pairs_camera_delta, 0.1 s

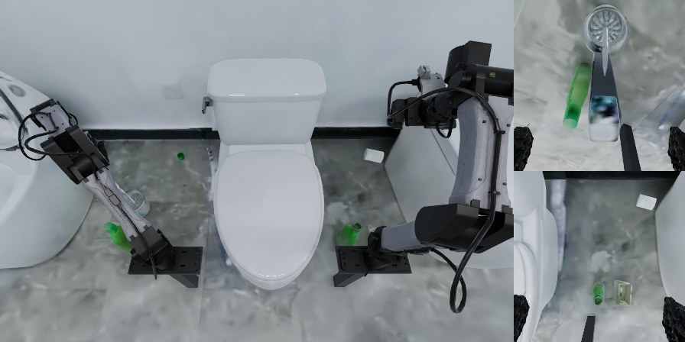R 392 -129 696, -1 6 100, 100 1 1, 94. L -598 -24 988, 6 62 78, 88 -41 25, 94. Camera 1228, 0 -52 -85

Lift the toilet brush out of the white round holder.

L: position x=+8 y=+28 z=+34 rotation rx=-2.3 ry=+2.5 rz=-0.3
